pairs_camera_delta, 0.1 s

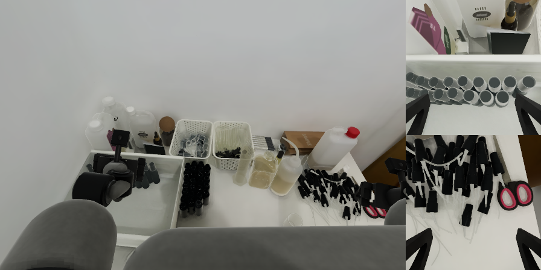R 511 195 598, 11 33 94, 96 21 -18, 89. L -246 87 629, -16 -9 98, 98 13 17, 89. Base. Camera 696, 1 -69 -73

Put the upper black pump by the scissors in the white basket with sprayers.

R: position x=+0 y=+0 z=+0 rotation rx=+0.0 ry=+0.1 rz=+0.0 | L: position x=+0 y=+0 z=+0 rotation rx=+0.0 ry=-0.1 rz=+0.0 | base forward=+9 left=+5 turn_left=+0.0
